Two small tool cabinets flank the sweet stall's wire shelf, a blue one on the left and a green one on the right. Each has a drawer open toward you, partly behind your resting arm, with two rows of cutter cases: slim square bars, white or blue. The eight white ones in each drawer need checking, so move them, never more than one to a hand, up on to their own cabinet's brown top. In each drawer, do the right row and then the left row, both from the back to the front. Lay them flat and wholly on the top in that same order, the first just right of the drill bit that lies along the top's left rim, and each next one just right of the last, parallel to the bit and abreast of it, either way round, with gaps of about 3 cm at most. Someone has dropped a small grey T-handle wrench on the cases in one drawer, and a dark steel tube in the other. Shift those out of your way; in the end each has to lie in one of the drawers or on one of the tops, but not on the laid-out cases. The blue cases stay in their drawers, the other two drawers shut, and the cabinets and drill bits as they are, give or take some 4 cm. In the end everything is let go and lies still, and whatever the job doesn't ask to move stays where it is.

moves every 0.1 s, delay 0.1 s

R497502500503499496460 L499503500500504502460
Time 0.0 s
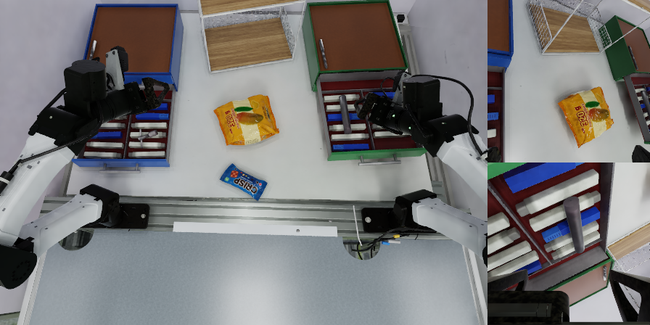C569 R586687362477574564409460514095 L445663360547556568583447486095

R493503500507499492460 L498505499500507505460
R485508501510497485464 L496512499500514509463
R476508503514494481489 L495518498500519513488
R476507508514493479493 L495523496501524514493
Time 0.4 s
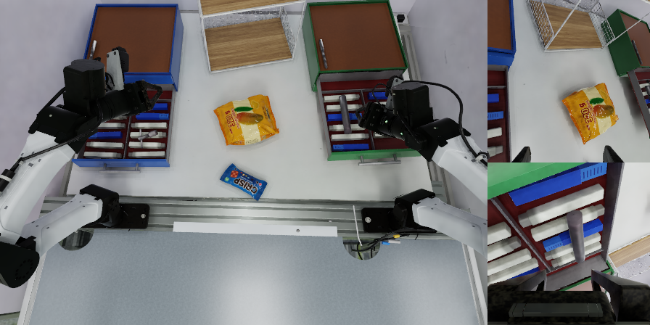C569 R582691360481575564406468509049 L443666360548559565585450483049

R481509511511493478500 L495525494503527515500
R491505512509495481500 L495526493504529515500
R497500511508497485500 L495529492504530515500
R500494510508498491500 L495533490504530515500
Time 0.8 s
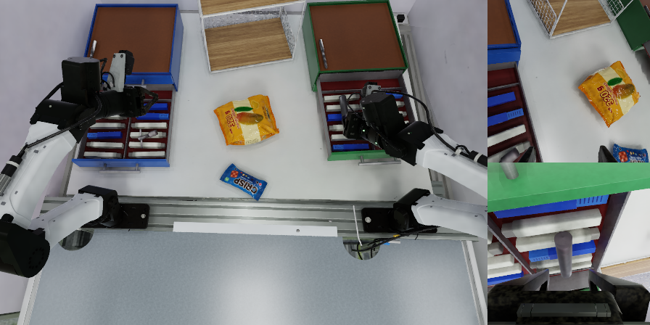C569 R575696359488575566401485499046 L439673360550566556587463466046

R500492509507499495500 L495535489504530514500
R499493507506499497500 L494534489505529514500
R499494506505499497500 L494533490506529513500
R499495505504499498500 L494532490507529513500
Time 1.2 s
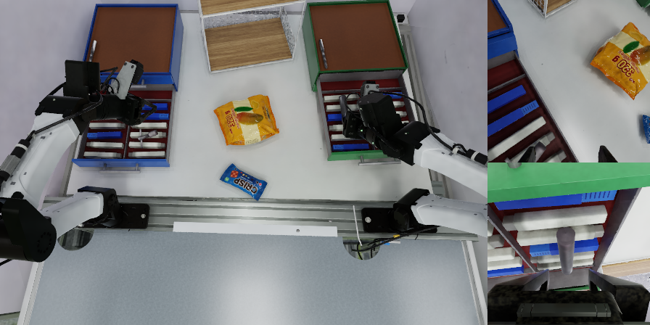C569 R576696361491573568401489498046 L435683359551572546581477446046

R499496504503499498500 L493532490508528512500
R499496503503500498500 L493532491508528512500
R499497502 L493531492509528511500
R499498501 L497521494507522507500
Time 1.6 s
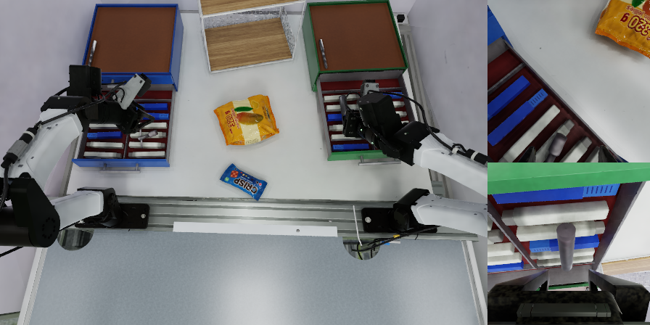C569 R576695362491571570400491497046 L432692357551578538569490428046

L498518495508520505500
L499515496508518504500
L498516497508517504500
L499513497505514502500
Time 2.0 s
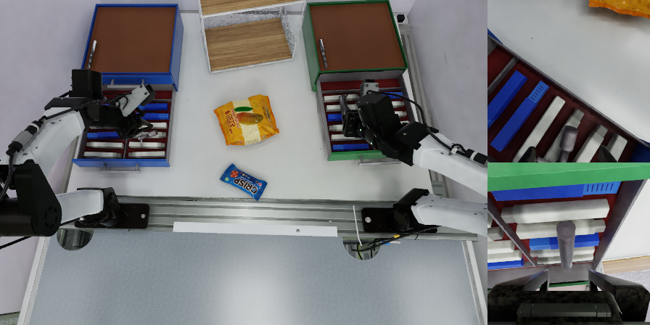C569 R576694362492570571400492497046 L429699356550580534556500417046

L501511497505513502500
L502509498505512501500
L502510497505512501500
L501511496505512501500
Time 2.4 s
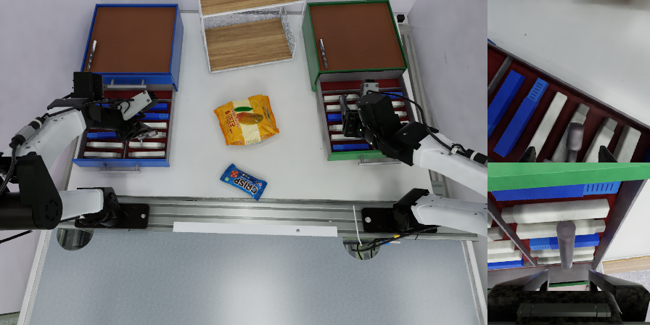C569 R576694362492570571400492497046 L428702357549581532547507412046

L501509496504510501500
L502508497504510500500
L503508497503509500500
L503507497502507499500
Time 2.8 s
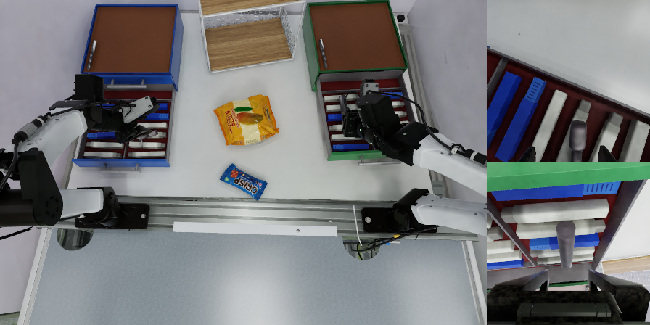C569 R576694362492570571400492497046 L427704357549581532539512409046

L503505496501505498500
L503503496500503497500
L503502496499503497500
L503502496499502497500
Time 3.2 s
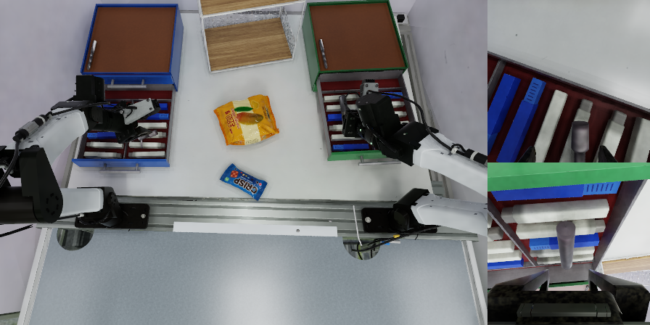C569 R576694362492570571400492497046 L427705357549581532536514408046

L504502495499502497500
L504501496499502497500
L503500497499501497500
L502499499
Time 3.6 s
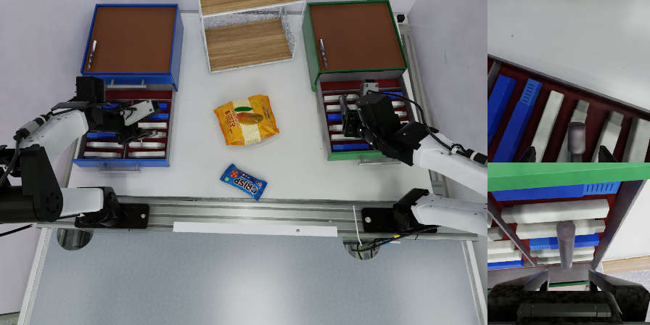C569 R576694362492570571400492497046 L428706356551580531535513407046

hold
hold
hold
hold
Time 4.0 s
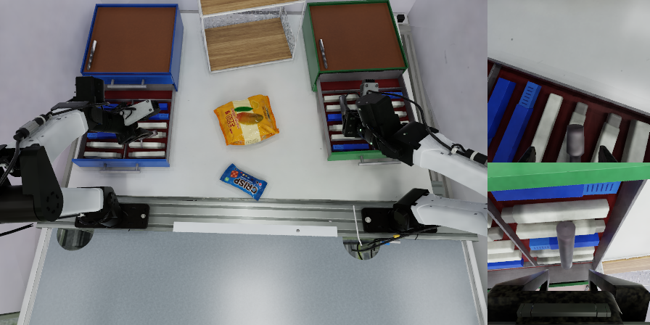C569 R576694362492570571400492497046 L428706356552580530535513407046

hold
R500506501498499499500 L500507499497500501500
R500513501496499498500 L501513499495500500500
R500518501494499497500 L501518499493500500500
R500517501494499497500 L501517501494500500500
R500512502496500498500 L501512502496500501500
R500508502498500499500 L501509503
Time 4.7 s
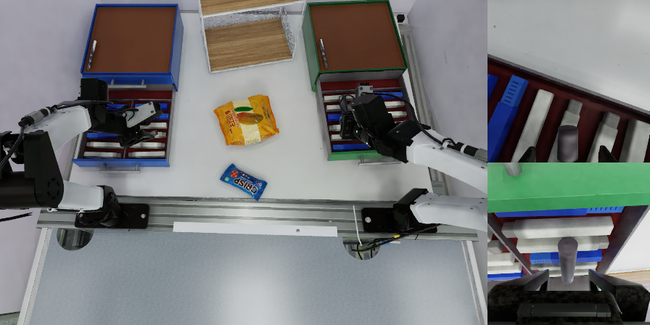C569 R576700361495575566400496497046 L428711355553582524535505406046

R499506503499500499500 L500507503499500501500
R500506504499500499500 L500508504499500501500
R500504504 L500507502
R499504504500500500500 L500507502498500501500
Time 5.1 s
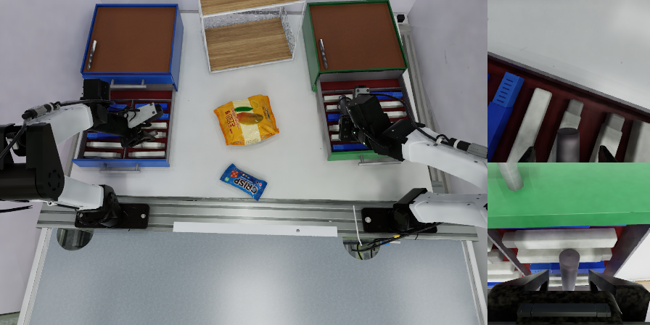C569 R576704361497578563400499497046 L428714355553582522535502406046

R499503504500500500500 L500506502
R500503504 L500506502498500501500
R500502504 L500504502
R499499504 L500502502
